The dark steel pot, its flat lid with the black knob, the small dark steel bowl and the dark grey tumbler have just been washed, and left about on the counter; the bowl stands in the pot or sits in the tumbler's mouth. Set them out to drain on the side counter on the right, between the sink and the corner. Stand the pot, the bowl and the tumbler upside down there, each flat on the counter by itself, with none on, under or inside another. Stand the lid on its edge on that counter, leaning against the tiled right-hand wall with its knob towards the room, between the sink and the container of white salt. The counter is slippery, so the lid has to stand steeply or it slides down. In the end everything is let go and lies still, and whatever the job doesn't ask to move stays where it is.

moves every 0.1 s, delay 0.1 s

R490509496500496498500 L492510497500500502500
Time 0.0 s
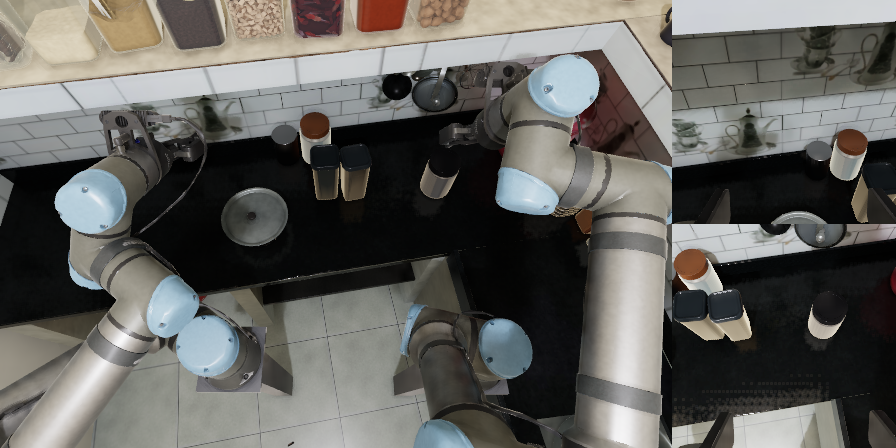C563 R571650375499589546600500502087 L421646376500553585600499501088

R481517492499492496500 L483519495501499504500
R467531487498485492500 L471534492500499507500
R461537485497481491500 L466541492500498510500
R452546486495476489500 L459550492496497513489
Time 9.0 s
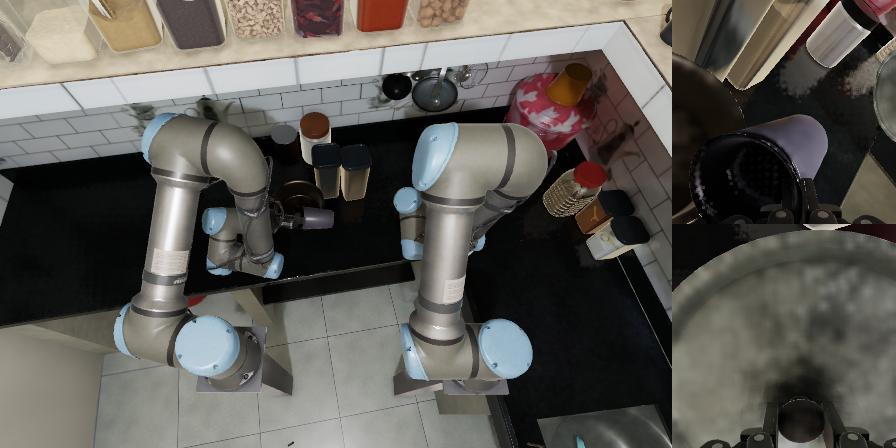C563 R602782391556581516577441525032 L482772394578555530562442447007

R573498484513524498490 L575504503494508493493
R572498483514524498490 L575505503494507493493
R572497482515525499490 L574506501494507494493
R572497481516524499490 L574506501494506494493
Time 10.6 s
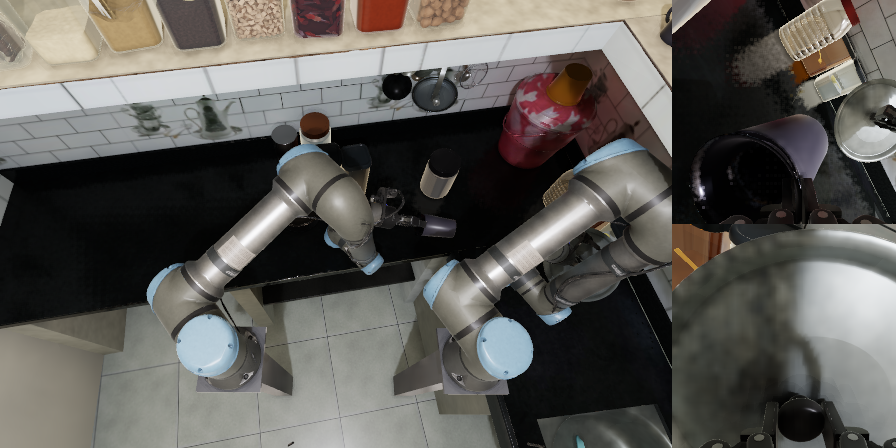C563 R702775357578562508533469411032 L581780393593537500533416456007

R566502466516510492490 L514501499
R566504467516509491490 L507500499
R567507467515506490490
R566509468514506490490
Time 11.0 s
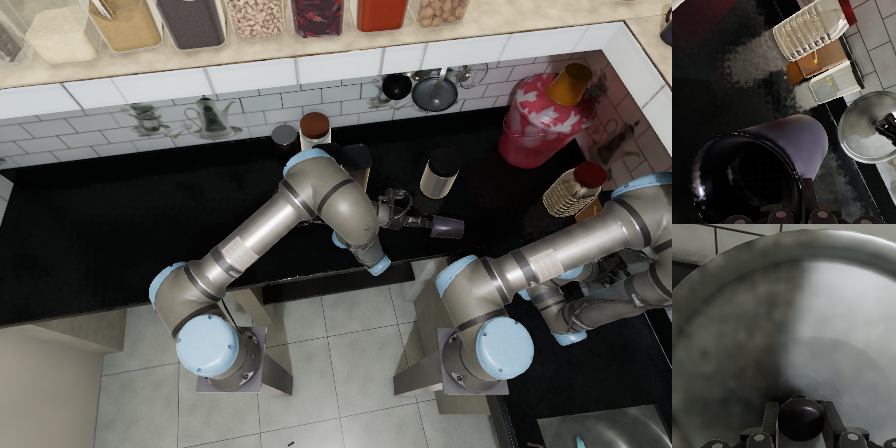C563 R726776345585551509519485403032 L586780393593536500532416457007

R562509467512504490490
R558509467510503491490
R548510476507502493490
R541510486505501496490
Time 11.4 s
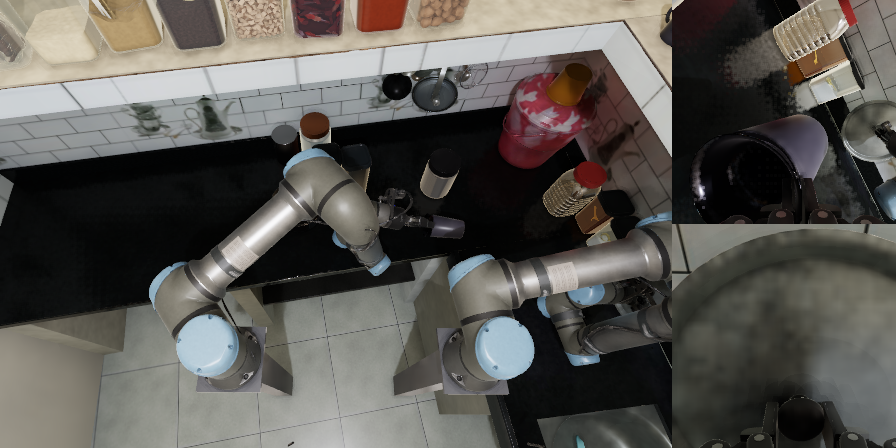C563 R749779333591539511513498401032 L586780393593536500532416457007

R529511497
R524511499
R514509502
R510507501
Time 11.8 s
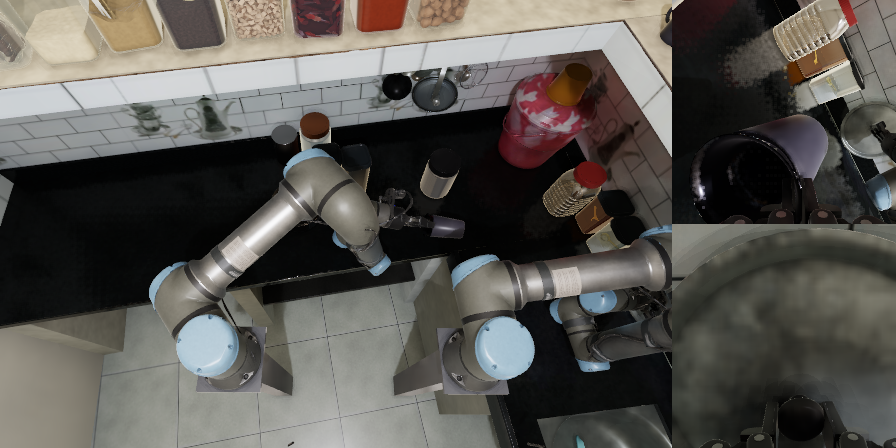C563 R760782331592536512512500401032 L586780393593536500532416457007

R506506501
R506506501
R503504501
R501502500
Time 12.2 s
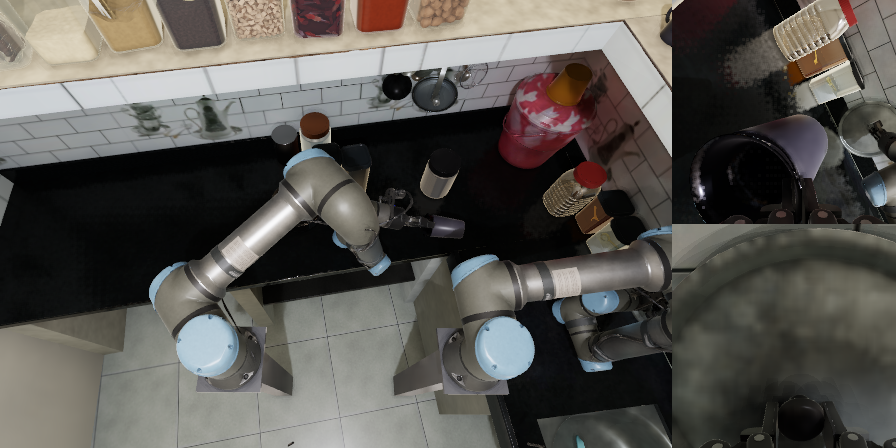C563 R763784332592536512512500401032 L586780393593536500532416457007

hold
hold
R499501500500501500524 L499499503505501503493
R499500500500501500524 L498498505510501506493
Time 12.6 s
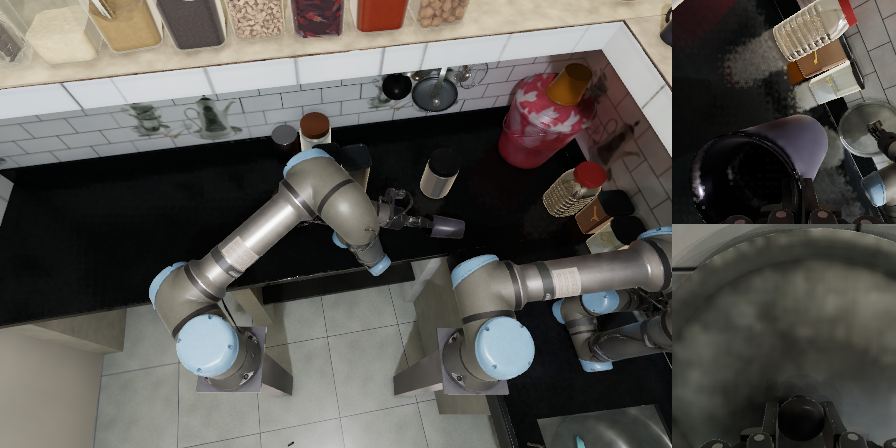C563 R763784332592536512512500401032 L586780393593536500533416456007

R498500500500500500524 L495496508519503510493
R498500500500499500518 L493495509524505513493
R490496499500500500506 L488494510531509519493
R482492498 L485493510535512522493
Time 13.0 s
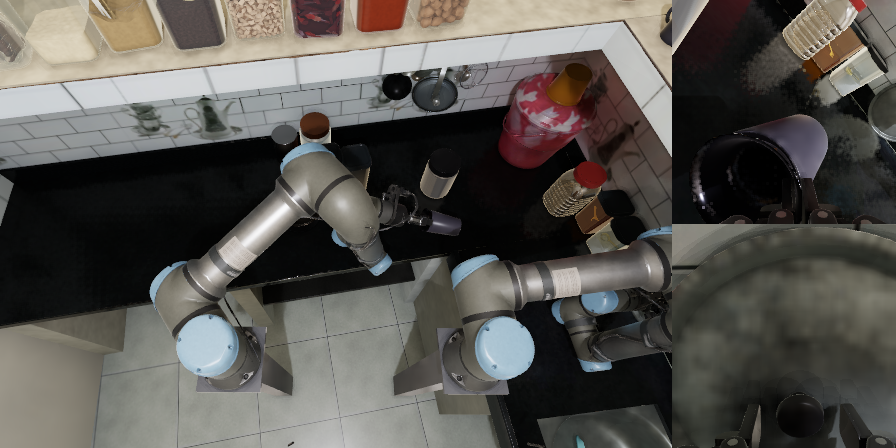C563 R762785332592536512512500401055 L584779396588548506541434437007

R474489498500500501500 L481491510537516525493
R473488499500499502500 L480489510536519525493
R477495504502497509500 L479488509534522526493
R482501508503495515500 L480489509532523527493
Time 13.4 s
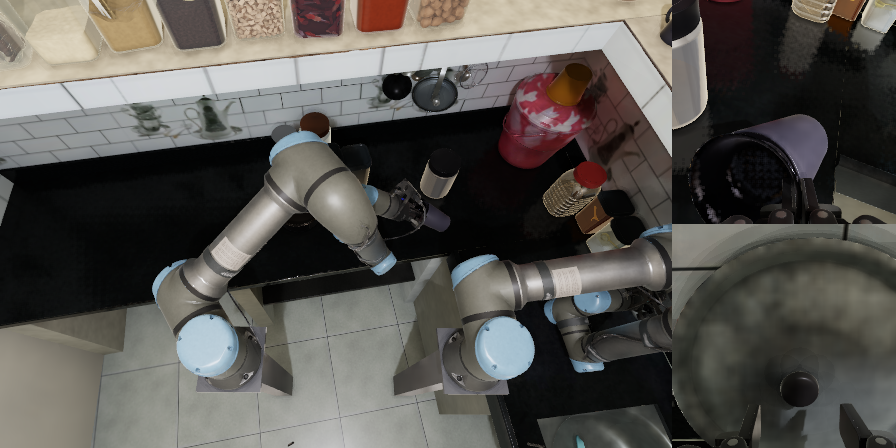C563 R753782331591539512513501401055 L577776400571568516537483409007

R482509514506493523500 L479493508530525527493
R478514518508493527500 L478496507528527528493
R474517522511493530506 L476501506524530528493
R472519524512494531506 L476503505522531528493
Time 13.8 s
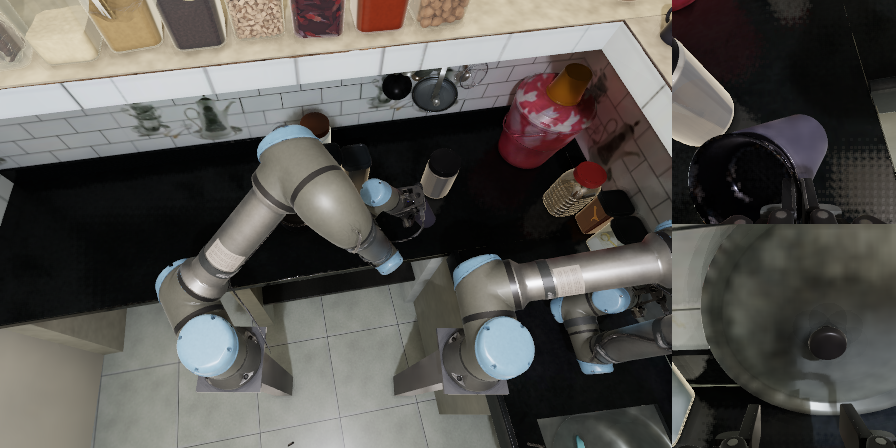C563 R745786337574562524519514403055 L570775403552582525504527404007

R470518525513495531511 L476506505519531527493
R470516526513496531506 L477507504517531526493
R469513526513498530511 L481509503513525522493
R469512525512499530507 L486510503509520517493
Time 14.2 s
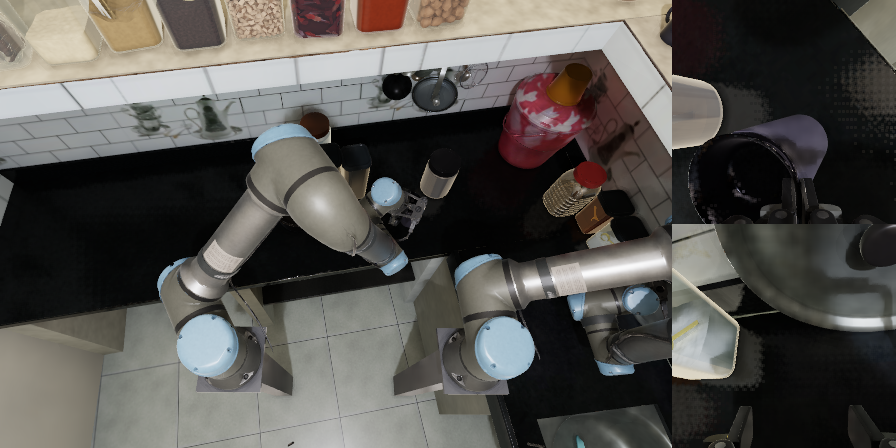C563 R732794347539582542513540409066 L560778405530591529451541423007

R469510524511501531512 L492515501505511510493
R469508523511501531507 L496520501502506505493
R469505522510502532512 L499518500
R468503522509502531506 L500512501
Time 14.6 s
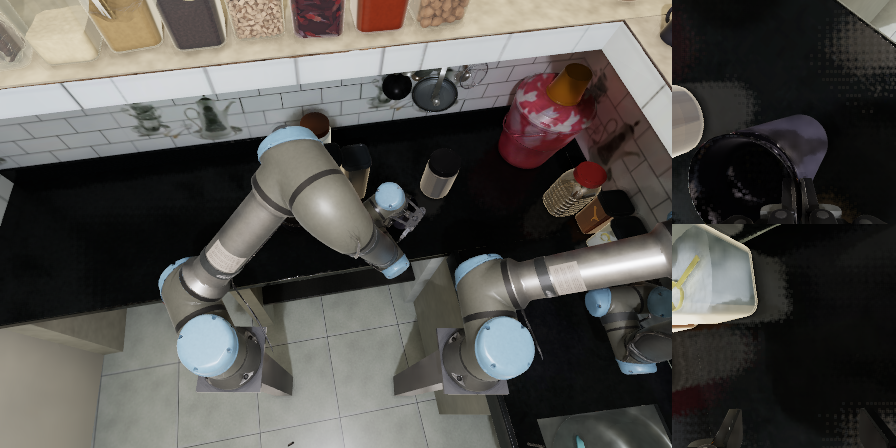C563 R720798356505584554493554416079 L558784405525592531440539430007

R468498521506503532509 L500509500
R467496521504503531500 L500509500
R466491519501502532500 L500506500500500500521
R464489519500501531500 L500502500500500500521
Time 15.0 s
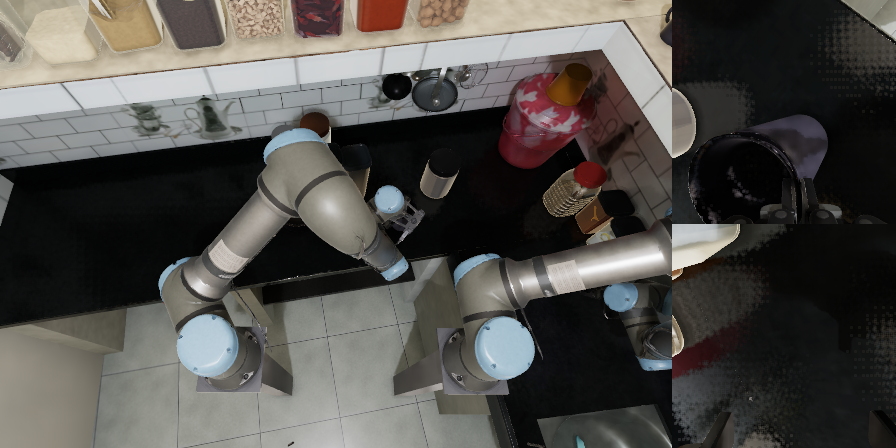C563 R709798362477578559471552420088 L558786405525592531440539430007

R461485518498500532500 L500500500500500500521
R461482518496499531500 L500500500500500500509
R456476518494496531500
R452470518492494530500
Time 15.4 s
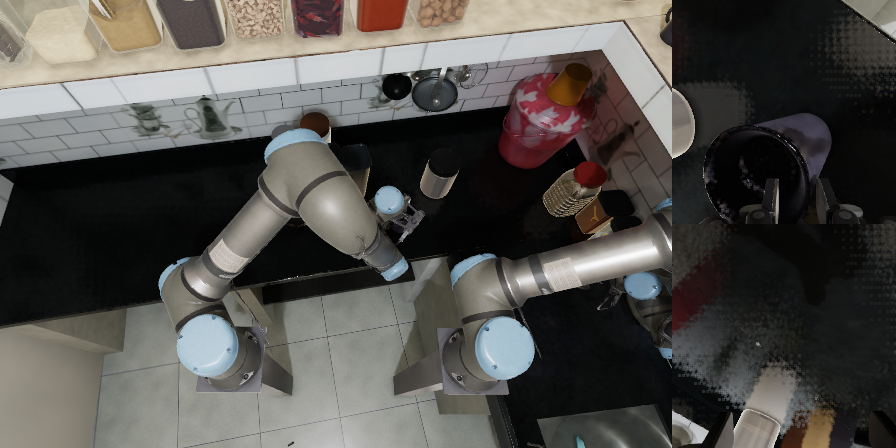C563 R693791370444562556452531418088 L558787405525592531440539430028

R447462518491492529500
R446457518490490528500
R452458515491489522500
R459462512491490518500
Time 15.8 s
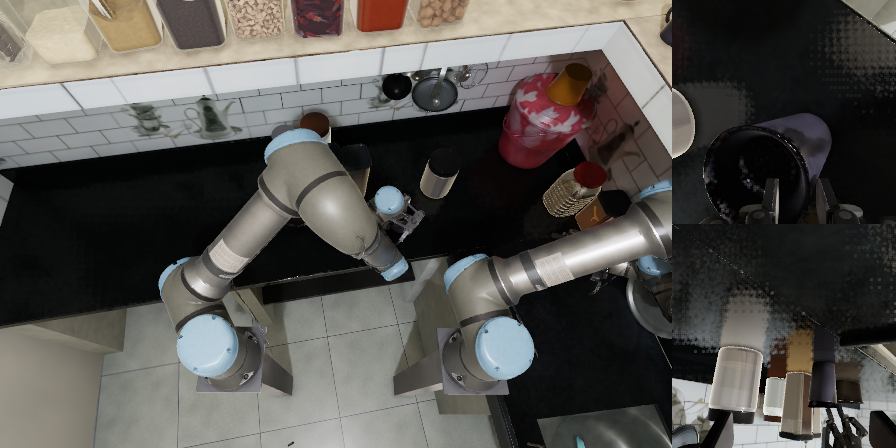C563 R673777376420543542456504410088 L558787405525592531440539430028

R470471507493492512500
R477476506495494509500
R488487503498496504500
R495494501
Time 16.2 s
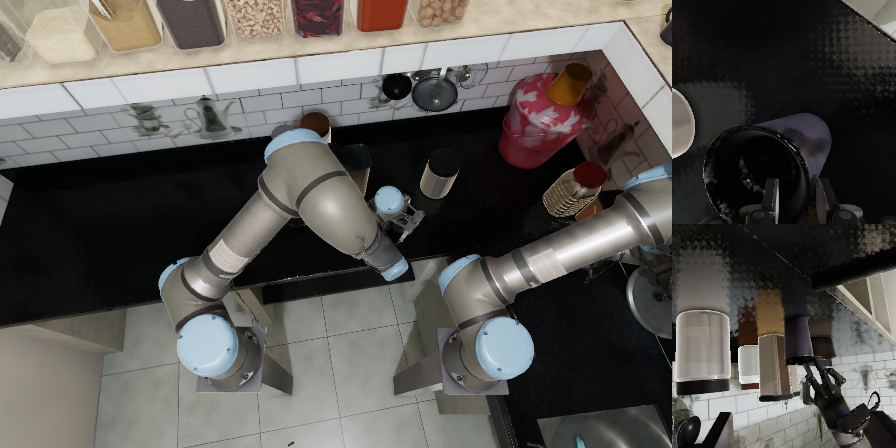C563 R664768378412534532463492407088 L558787405525592531440539430028

hold
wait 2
L500500499501500498500
L500501498502501497500
L499503496504502497500
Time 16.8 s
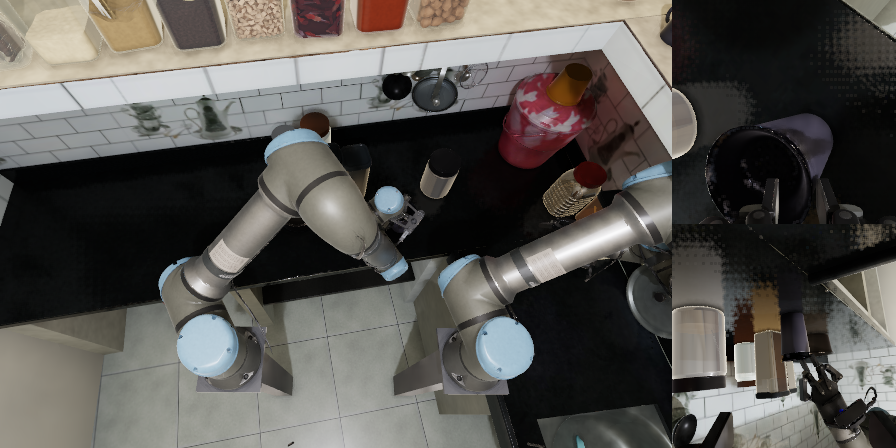C563 R664768378412534532464492407088 L558786405527591532441542431028

L499503496504502497500
L499502497504502497500
L499501498503502497500
L499501498501501499472
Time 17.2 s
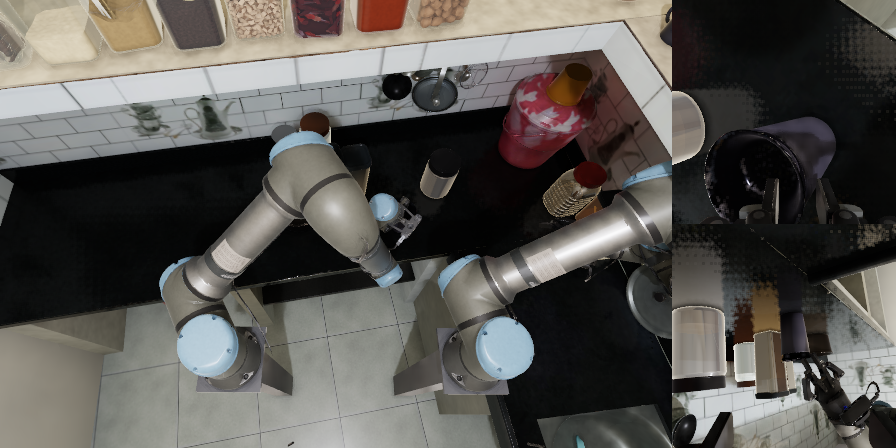C563 R664768378412534532464492407088 L558787404531588535441547434028

L499501499500500500472
L499501499500500500475
L500499500500500500491
hold
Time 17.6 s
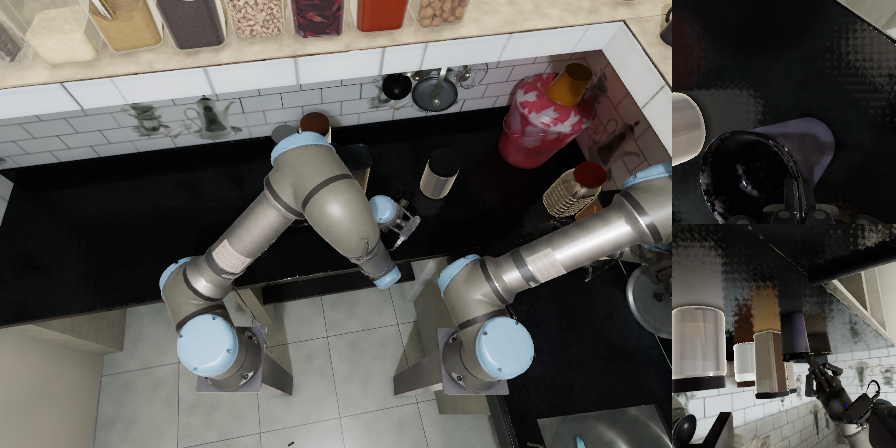C563 R664768378412534532464492407088 L558787403532588536441548435004

hold
hold
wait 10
R492503502497496501500 L500490500
R485507503493491502500 L500481500
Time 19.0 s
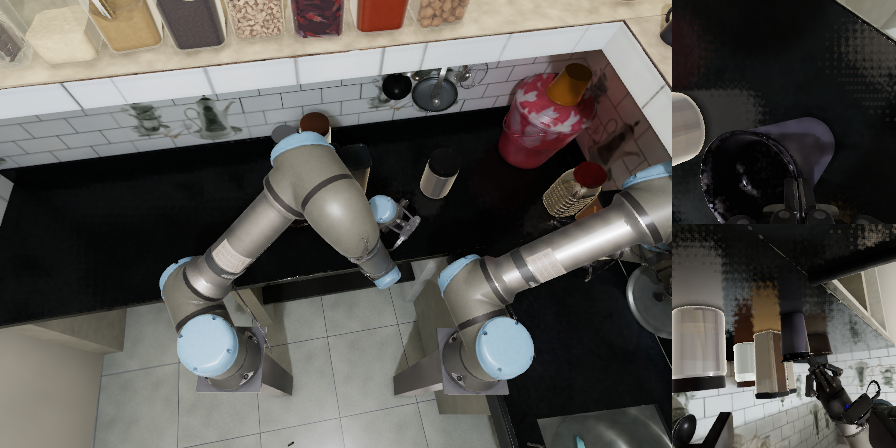C563 R664768378411535531465492407088 L558787403531588535441547434004

R482510503491488503500 L503476499500499498496
R485511501491489502500 L505479499499497497496
R482512501493492502500 L519481495493490489496
R476513502495494501500 L532481493489484482496
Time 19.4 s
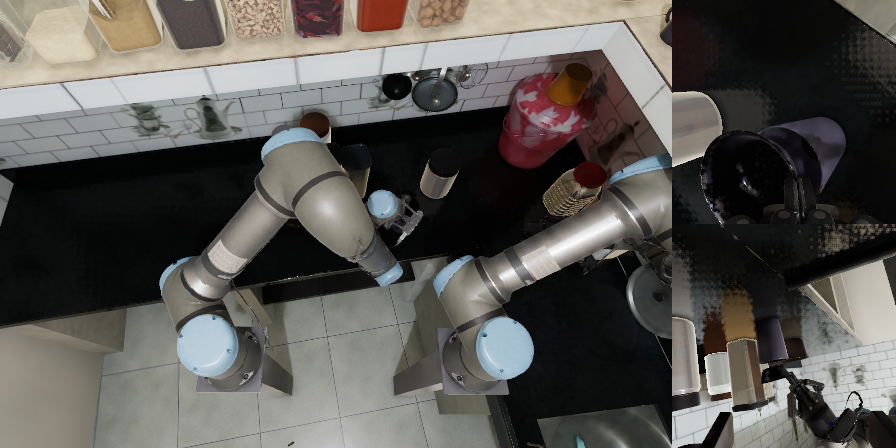C563 R658771379408535516477482404088 L560779403533587535445548432004

R473513503498497501500 L550484489480475473496
R473511502 L558487487475471470496
R483507501 L564492483467468469496
R492503500 L565494482464468470496
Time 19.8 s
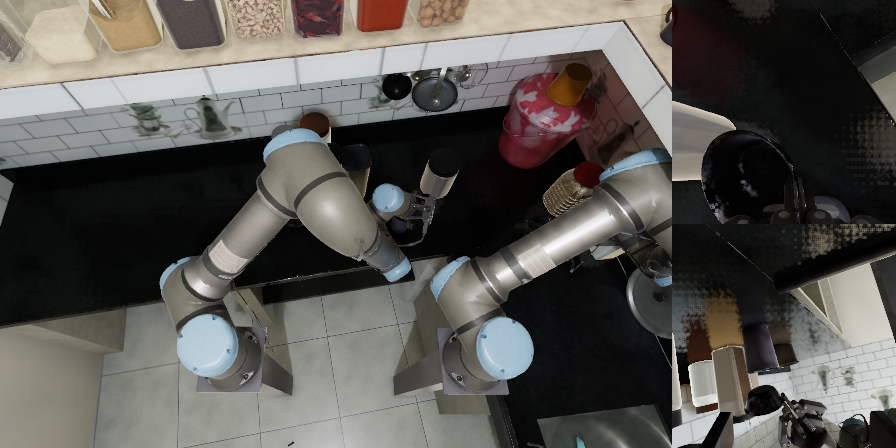C563 R649775380407535511481479404088 L577773400552581527485539409004

L567497480459469472496
L568499479457471473496
L568500478455473476497
L568501477453475478497
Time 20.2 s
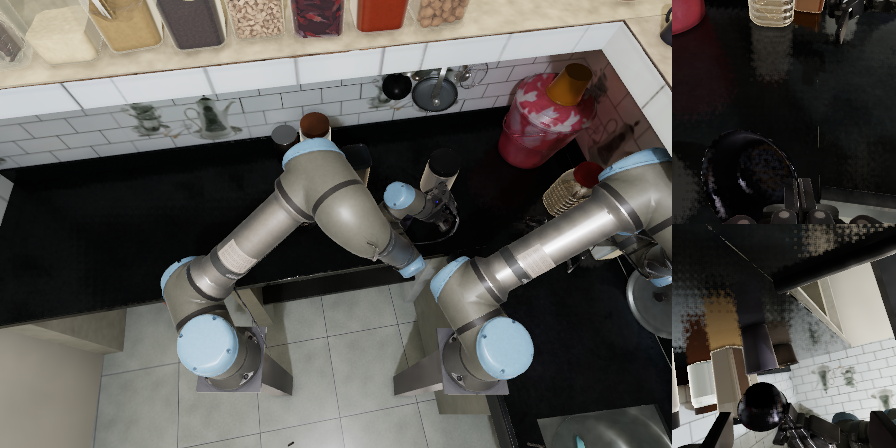C563 R649775380407535511481479404088 L602771393572569512529486405004

L566501476451478482497
L563502476451480484497
L553501479457485488497
L543501481463488490497
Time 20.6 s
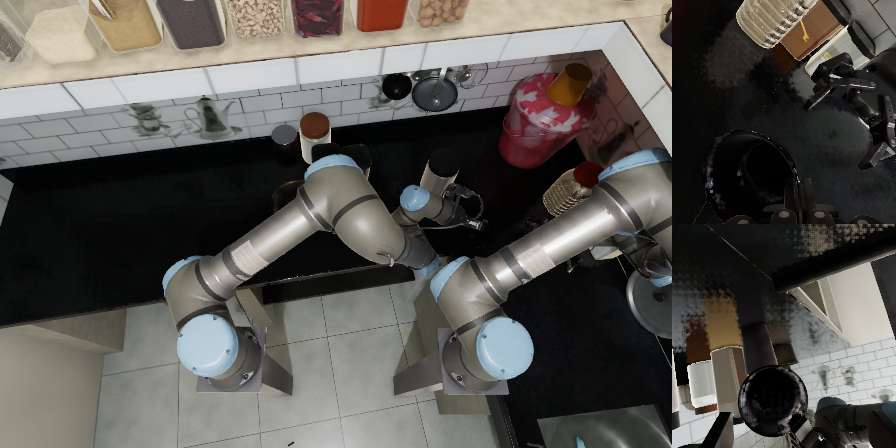C563 R648775380407534511481479404088 L629770384586550496541425449004

L529502486473493494497
L522502488479495495497
L511503494489498498497
L505503496495499499497
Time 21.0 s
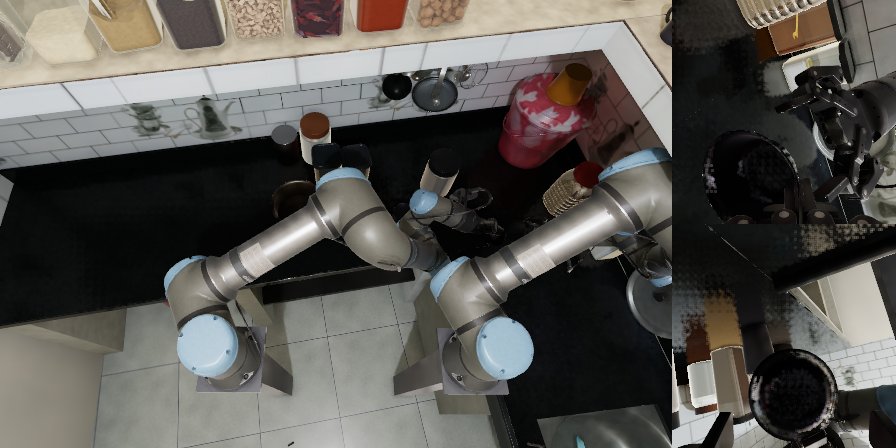C563 R648775380407534511481479404088 L638770380590542489538411476004

L500503499
L500502499
L499502499
L499502499
L499502499
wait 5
R492503501
R485507502
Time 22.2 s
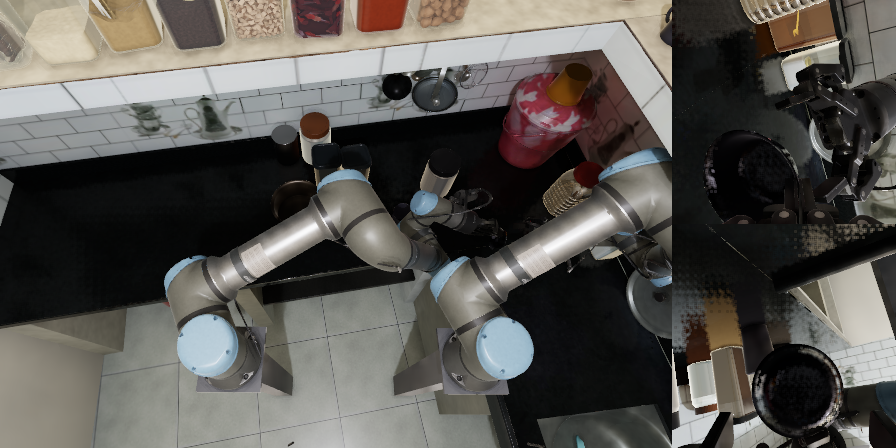C563 R648775380407534511481479404088 L638770380590542489539411476004

R478509503
R478509503
R479508503
R482507503
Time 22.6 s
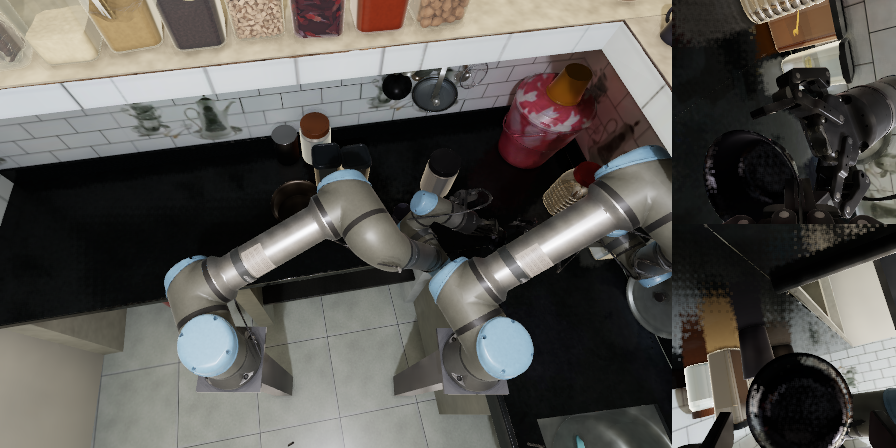C563 R641778381407534511481479404088 L638770380590542489539411476004

R486506502
R487505501
R494502501499500500460
R498500501499500500460
